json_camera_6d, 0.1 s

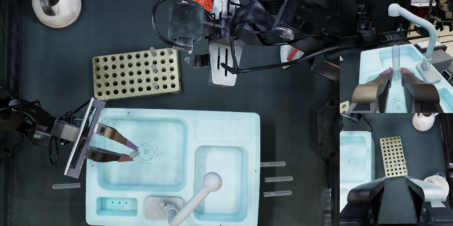R 36 -117 607, -53 0 85, 6 -100 3, 31. L -75 76 650, 90 32 29, -33 94 -4, 8. Camera 875, 0 -4 -100
{"right": {"position": [0.036, -0.117, 0.607], "rotation": [-0.847, -0.069, -0.526, 0.061, -0.998, 0.032], "gripper": 0.031}, "left": {"position": [-0.075, 0.076, 0.650], "rotation": [0.288, 0.057, -0.956, -0.327, 0.944, -0.042], "gripper": 0.008}}

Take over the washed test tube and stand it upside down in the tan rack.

{"right": {"position": [0.036, -0.117, 0.607], "rotation": [-0.848, -0.068, -0.526, 0.060, -0.998, 0.033], "gripper": 0.032}, "left": {"position": [-0.074, 0.021, 0.656], "rotation": [0.331, 0.028, -0.943, -0.208, 0.977, -0.044], "gripper": 0.000}}
